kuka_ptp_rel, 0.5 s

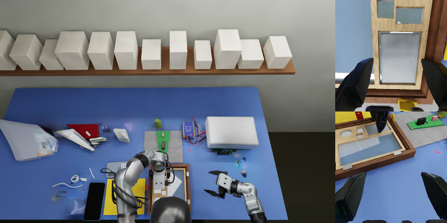R joints -4 -64 -1 -11 38 5 64, 226 -156 93, 26 82 -50, 95 -31 -1, 75. L joints -114 32 -130 26 -17 -50 -51, 246 66 34, -25 -1 -97, -4 100 0, 62. Camera 49 15 1095, 46 2 -89, 4 -100 -1

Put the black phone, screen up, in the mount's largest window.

R: GRIP(75.2)
L: PTP_REL {A1 -5.76, A2 3.33, A3 1.11, A4 -4.06, A5 -5.35, A6 -0.65, A7 -6.18}
L: GRIP(61.5)
